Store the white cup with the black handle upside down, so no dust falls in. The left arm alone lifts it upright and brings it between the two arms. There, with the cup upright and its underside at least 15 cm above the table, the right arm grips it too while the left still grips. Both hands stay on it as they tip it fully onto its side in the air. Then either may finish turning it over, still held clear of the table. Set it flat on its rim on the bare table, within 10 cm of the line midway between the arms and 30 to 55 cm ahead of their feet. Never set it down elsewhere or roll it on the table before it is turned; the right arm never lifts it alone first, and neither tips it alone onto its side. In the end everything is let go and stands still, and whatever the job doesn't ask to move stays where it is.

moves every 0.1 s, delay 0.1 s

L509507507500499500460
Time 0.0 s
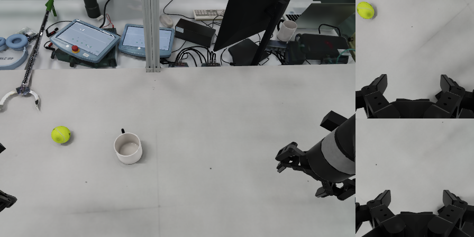C559 R577627289501600499580499439085 L413624282501600501579500439085

L517513514500498500460
L533526527500496500460
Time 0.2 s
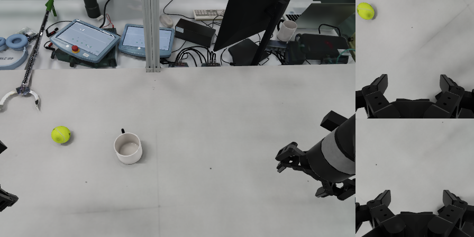C559 R577627289501600499580499439085 L414625283502600501579500439076

L541533533499495501475
L548540538499494501491
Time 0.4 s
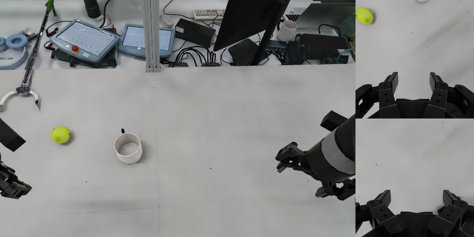C559 R577627289501600499580499439085 L420629288502600502581500441048

L548540538499494501500
L548540538499494500500
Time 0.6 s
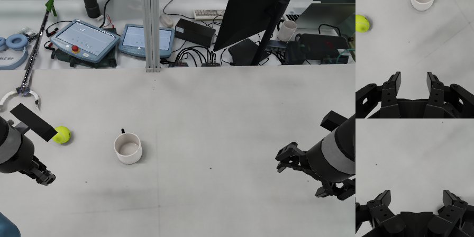C559 R577627289501600499580499439085 L429636296501600501583500444043

L548540538499494501500
L548539538499494501500
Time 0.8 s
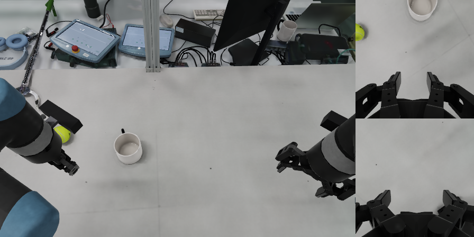C559 R577627289501600499580499439085 L438643303501600501585500448043

L548539538499494501500
L548538538499495500500
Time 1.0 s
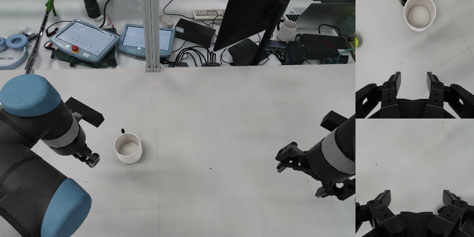C559 R577627289501600499580499439085 L446650310501600501587500451043

L548539538500495500500
L548539538500494500500
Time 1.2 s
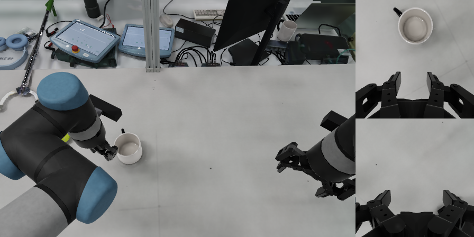C559 R577627289501600499580499439085 L455656317501600501589500454043

L548539538499494501500
L540531531499495501500
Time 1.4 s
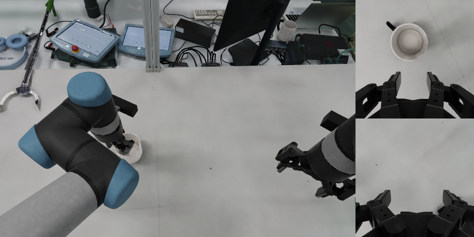C559 R577627289501600499580499439085 L464663324501600501590500457043

L531525524499497501500
L515514511
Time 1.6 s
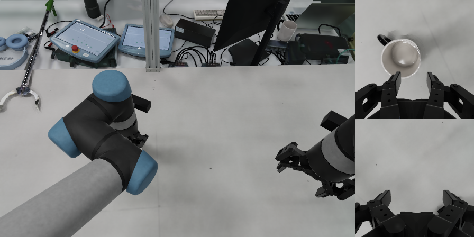C559 R577627289501600499580499439085 L471668330500600500592500460043

L507507505
hold
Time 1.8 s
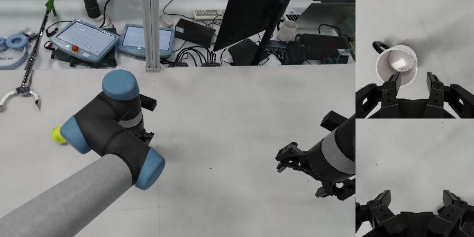C559 R577627289501600499580499439085 L473671332500600500592500461043

hold
L500502498
L500502498
hold
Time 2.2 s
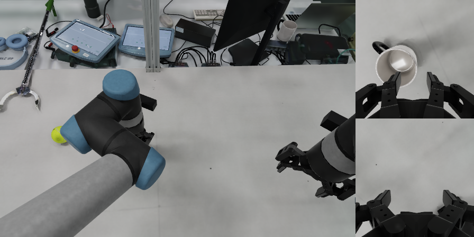C559 R577627289501600499580499439085 L474671332500600500592500461043

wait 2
L500513499
L501525498
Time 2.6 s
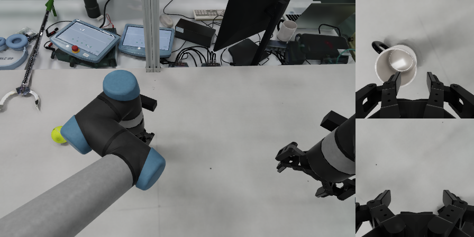C559 R577627289501600499580499439085 L474671332500600500592500461043

L502541498
L502546498
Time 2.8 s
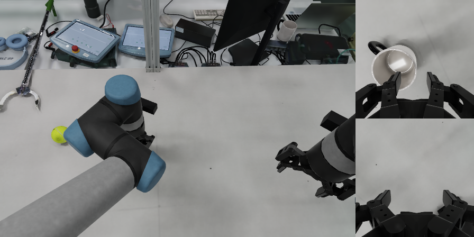C559 R577627289501600499580499439085 L474676332500600500592500461043

L501541498
L500530499
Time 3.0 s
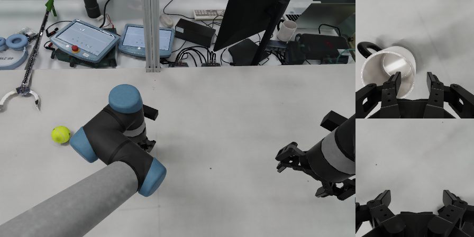C559 R577627289501600499580499439085 L474685332500600500592500461043

L500517499
L500512500
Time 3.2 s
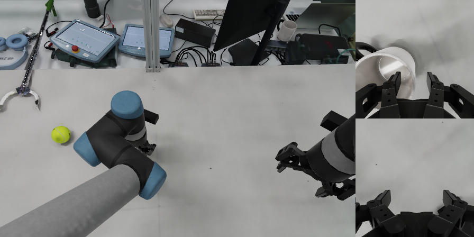C559 R577627289501600499580499439085 L474689331500600500592500461043

L500505500
L500503500
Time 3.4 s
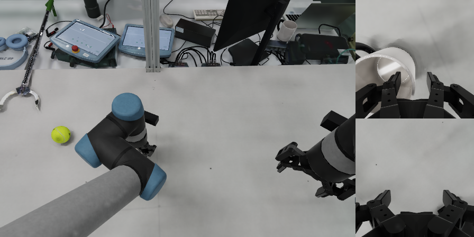C559 R577627289501600499580499439085 L474691331500600500592500461043

L499500500500500500460
L499499500500500500460
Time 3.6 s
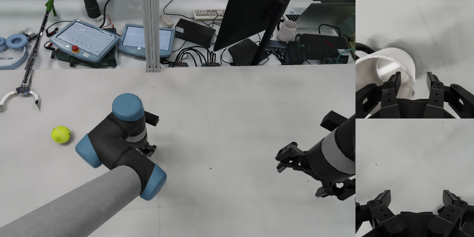C559 R577627289501600499580499439085 L474691331500600500592500461042

L499499500500500500460
L500498500500500500475
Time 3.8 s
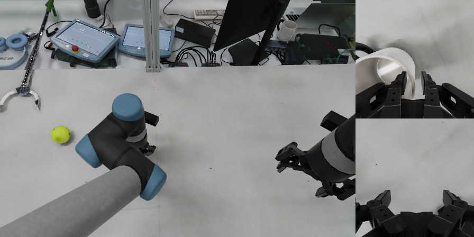C559 R577627289501600499580499439085 L474691331500600500592500461018

L500498500501500500491
L500498500501500500494
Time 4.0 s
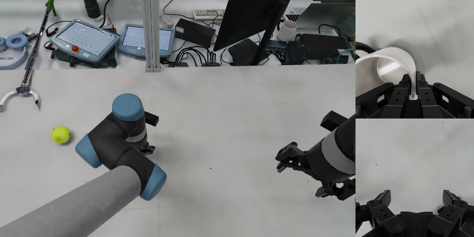C559 R577627289501600499580499439085 L474692331500600500592500461007

L500498501500500500494
L500498501500500500494
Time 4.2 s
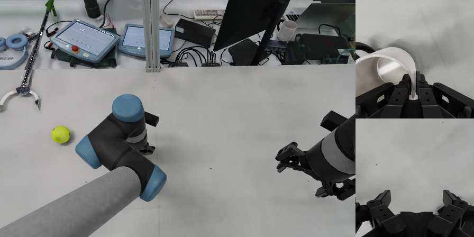C559 R577627289501600499580499439085 L474691331500600500592500461007

hold
hold
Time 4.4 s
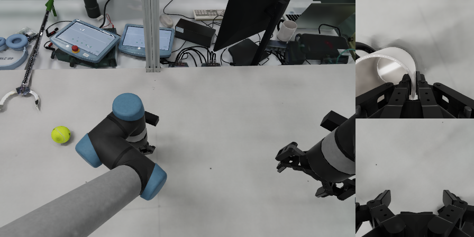C559 R577627289501600499580499439085 L474691331499600500592500461007

hold
hold
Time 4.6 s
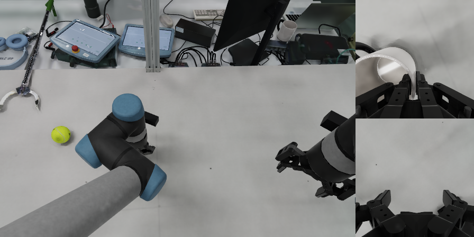C559 R577627289501600499580499439085 L474691331499600500592500461007

R494501504496500503460 L500493500
R488502508493500507460 L500486500
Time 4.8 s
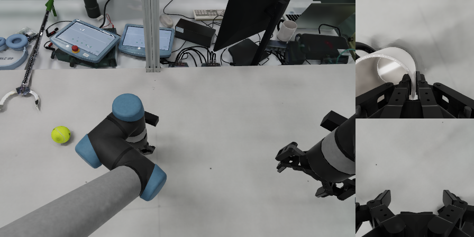C559 R577627289500600498580499439083 L474691331499600500592500461007

R477504515486501512460 L501474499
R471505519483501516472 L501467499500502499494
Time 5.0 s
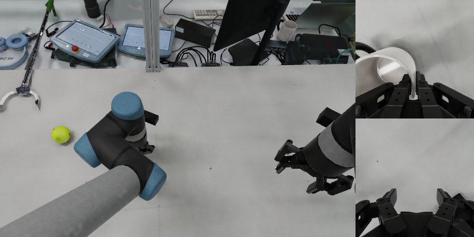C559 R574628290496600493580499439058 L474688331499600500592501461007

R461507527476502521488 L502455496500508499494
R455508531473502525500 L503449494500513500494
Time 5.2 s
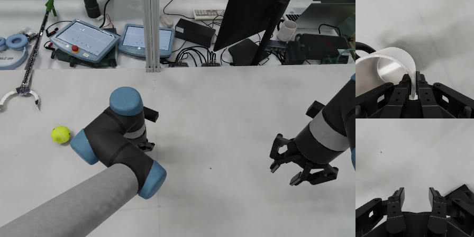C559 R569629294485597481579500439040 L474682331500600500591500459007

R450508534469502527500 L505444490501518500494
R450508534469502527500 L506445488501519500494
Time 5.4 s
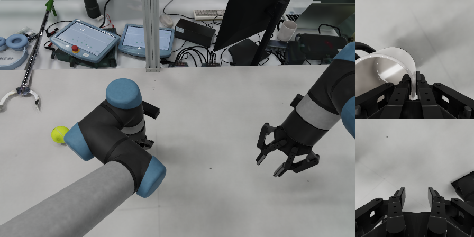C559 R560630300470588464578502437038 L475673329500600500587500451007

R451507534470502527500 L508447485501523500494
R451507535470502527500 L510448483500525500494
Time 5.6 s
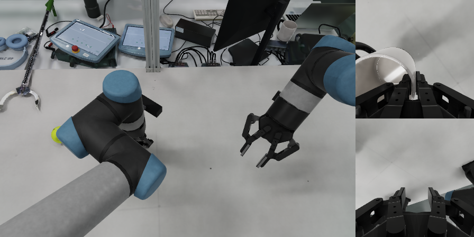C559 R551631306455573449577502436038 L476663327500600500581500441007

R452507535470502527500 L512452480501528500494
R452507536470502527500 L513454479501529500494
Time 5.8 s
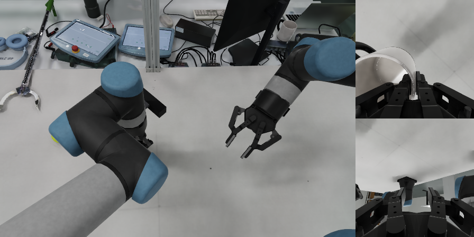C559 R543633312444554437576503434038 L477654324499600500570501429007

R452507535470502527500 L514461478501530500494
R451507536470502527500 L515465478500530500494
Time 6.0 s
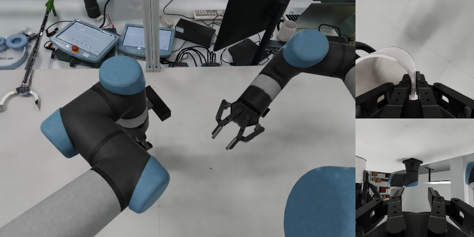C559 R534634318435531430574503433038 L480646320499600501556501417007

R452507536470501527500 L515473478501530500494
R452507536470502527500 L516475479501530500494
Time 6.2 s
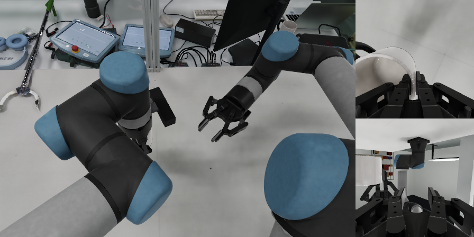C559 R525635324432505427573502432038 L482641316500600501539501408007

R458507532474501523500 L513481483501526500494
R464506528477502520500 L511485486500523500494
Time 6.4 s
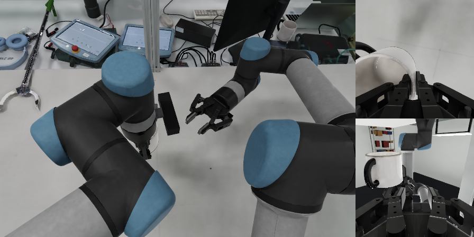C559 R517636331432481429572502431038 L485637312500600502522502402007

R474505520483501515500 L507491490500516500494
R480504516487501512500 L506493493500513500494
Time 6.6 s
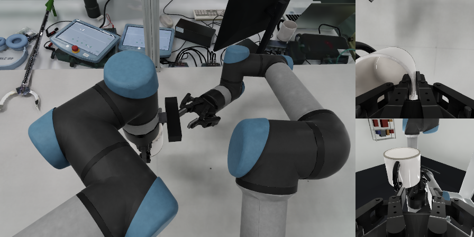C559 R511637335435463434571500430038 L487634309500600502509502400007

R489503508494500506500 L503496497501506500494
R495502504497500502500 L502497499501503500494
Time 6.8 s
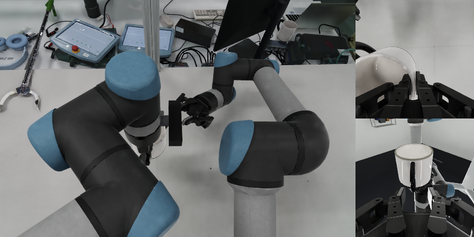C559 R508637338437454437571500429038 L487634308500600502502502400007

L501498500
hold
